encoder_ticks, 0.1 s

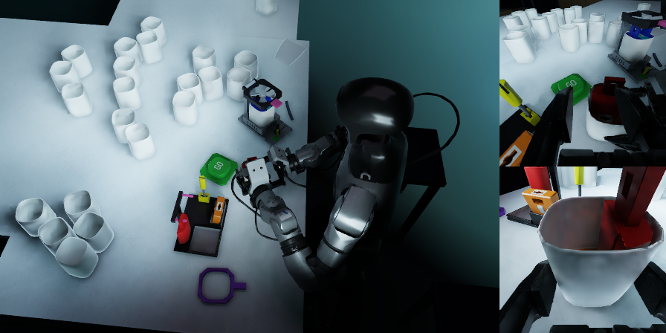R joints -10 -33 43 -8 28 1 -8, 277 -33 39, 77 56 -31, 59 -81 0, 72. L joints -18 34 -20 -36 -31 43 -4, 292 5 128, 66 -69 -29, -73 -69 -2, 46. Camera 58 608 1090, 20 -53 -83, -94 -35 0
1929,1672,2535,1953,2367,2059,1954,72,1845,2440,1815,1641,1690,2539,2001,46

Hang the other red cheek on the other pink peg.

1929,1672,2535,1953,2367,2059,1954,59,1820,2433,1753,1669,1703,2535,1962,46
